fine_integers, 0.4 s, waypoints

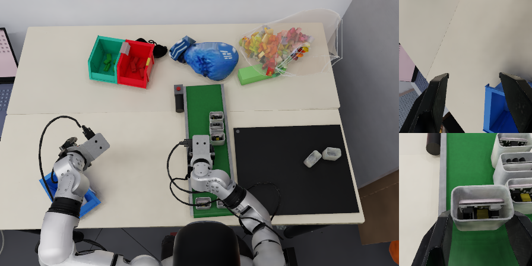R 376 12 77, 81 1 -59, 1 -100 0, 46. L 337 354 167, 60 21 -77, -62 -48 -62, 50. Camera 30 8 1008, 39 1 -92, 0 -100 -1
37635,1204,7731,-27944,-125,-14206,4635,33685,35429,16677,-22589,12077,-6258,5029

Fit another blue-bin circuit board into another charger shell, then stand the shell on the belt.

37435,1404,5731,-27901,-391,-14307,3168,29684,39428,13677,-27617,1879,-6722,5038
